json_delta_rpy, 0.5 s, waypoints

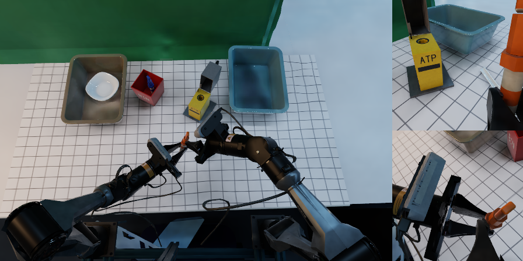R 272 -39 226, 32 71 -63, 77 -58 -26, 41. L 271 0 136, 59 -76 -27, -79 -62 0, 16. Camera 73 -32 878, 33 -2 -94, -3 -100 1

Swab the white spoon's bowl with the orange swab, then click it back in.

{"right": {"position": {"x": 6.5, "y": 18.1, "z": -21.1}, "rotation": {"roll": -1.5, "pitch": 1.0, "yaw": -6.5}, "grip": 0.42}, "left": {"position": {"x": 1.8, "y": 0.0, "z": 2.2}, "rotation": {"roll": -0.6, "pitch": -0.2, "yaw": 0.2}, "grip": 0.00}}
